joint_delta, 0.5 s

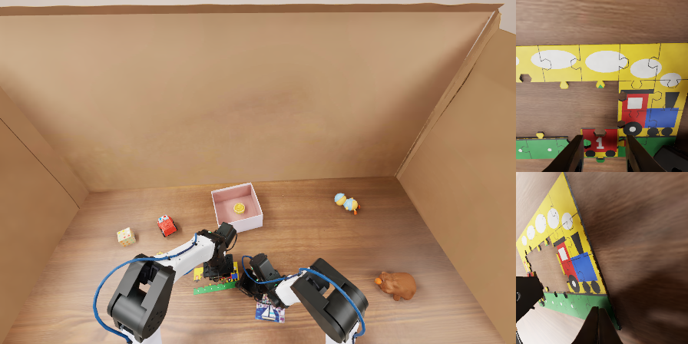R joints 38 105 33 25 -22 69, 259 32 14, 27 68 -68, -27 -63 -73, 1. L joints -28 109 68 -49 1 -34, 286 89 35, -2 -3 -100, 10 -99 2, 28. Camera -47 -32 909, 70 -3 -72, -6 -100 -1

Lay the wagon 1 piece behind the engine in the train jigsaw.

R501503500495505499502 L488518488523483485499
